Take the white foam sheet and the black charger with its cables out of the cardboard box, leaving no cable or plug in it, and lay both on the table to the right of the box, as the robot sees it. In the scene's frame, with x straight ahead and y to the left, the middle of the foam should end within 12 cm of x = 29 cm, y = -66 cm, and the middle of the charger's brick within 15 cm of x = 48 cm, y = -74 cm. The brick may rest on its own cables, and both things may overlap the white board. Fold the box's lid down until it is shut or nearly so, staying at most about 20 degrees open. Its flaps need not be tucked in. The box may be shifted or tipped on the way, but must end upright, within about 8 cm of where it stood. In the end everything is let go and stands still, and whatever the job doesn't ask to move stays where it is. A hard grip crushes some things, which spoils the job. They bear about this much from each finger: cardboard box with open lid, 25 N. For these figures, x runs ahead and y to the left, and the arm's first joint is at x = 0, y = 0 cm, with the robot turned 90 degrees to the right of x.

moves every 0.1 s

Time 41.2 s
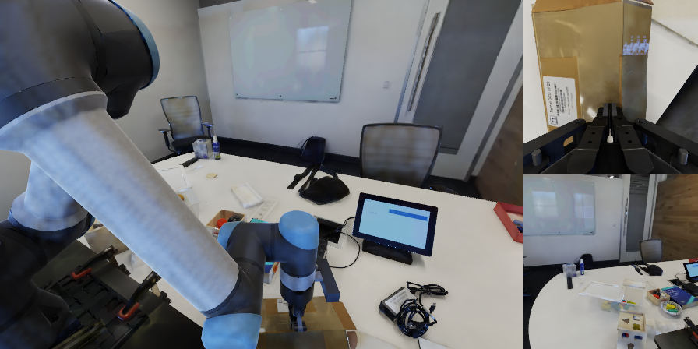C527 R518641319501600494503494400001

R498518495503500501499
R498515496
R499509498
R498507499
R499504499
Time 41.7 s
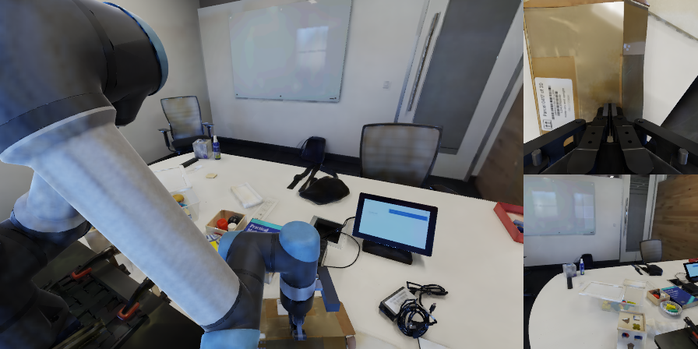C527 R518645318501600496503496400001

R499504499
R499503499
R499503499
R499502500
R500502500
hold
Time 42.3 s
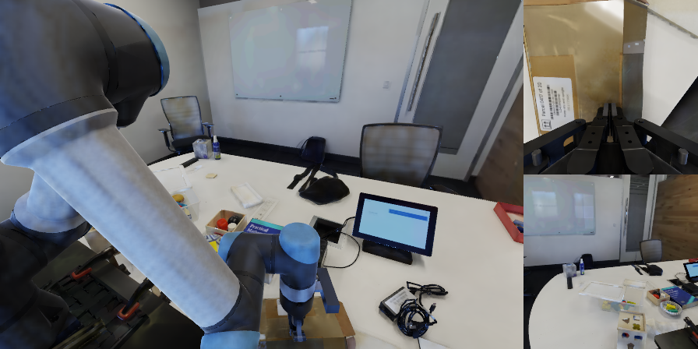C527 R518646318500600496503496400001

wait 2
R500496500
R500493500
R500482501501500500528
R500474502501500500528
R501461504500500500540
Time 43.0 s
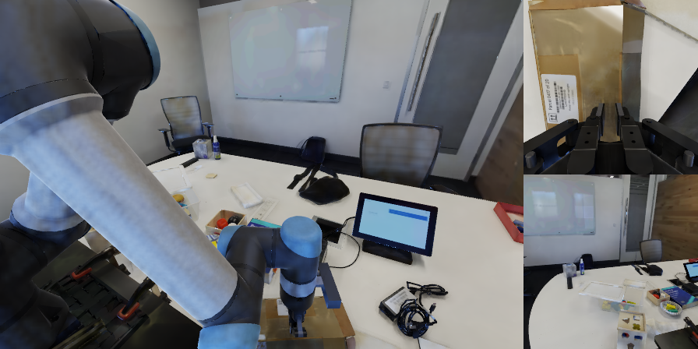C527 R518640318499600497503497400020

R501456506500500500540
R501451508500500499540
R501450509500500499540
R501454509499500499534
R502458508499500499521
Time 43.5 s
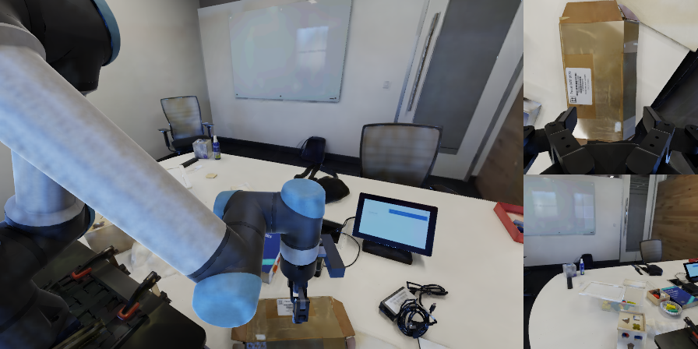C527 R518621321499600496502496400080

R501469506500500499509
R502477504
R501488502
R502493501
R501496501
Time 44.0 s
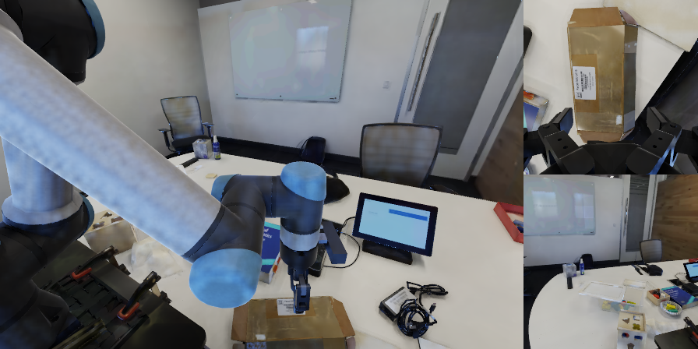C527 R518614322499600497502497400085

R501496501
R501496501
R501497501
R501498501
hold
hold
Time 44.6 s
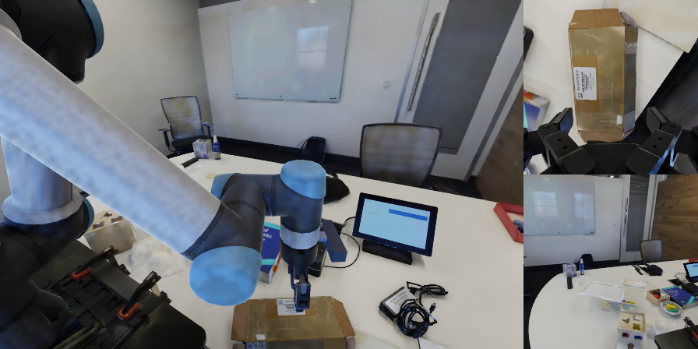C527 R518614323500600497502497400085

hold
hold
hold
hold
hold
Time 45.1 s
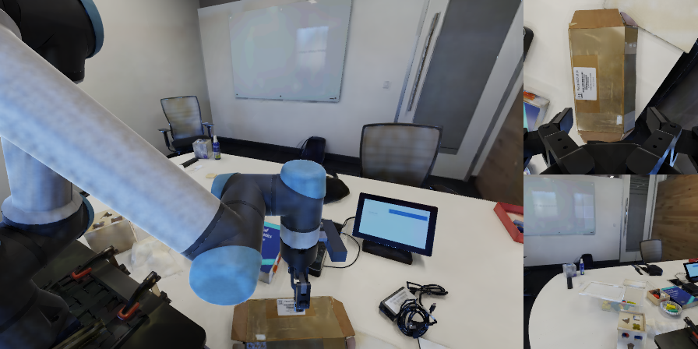C527 R518613323500600497502497400085

hold
hold
hold
hold
hold
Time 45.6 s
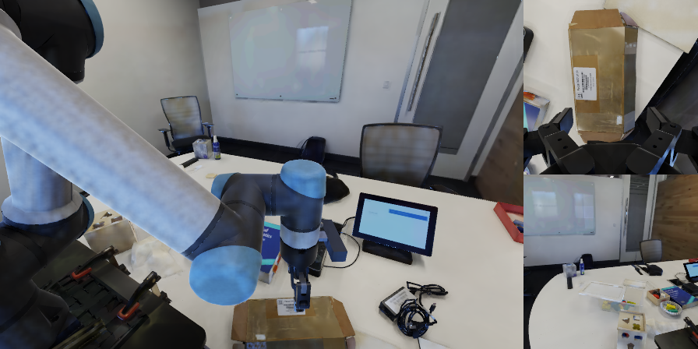C527 R518613323500600497502497400085

done
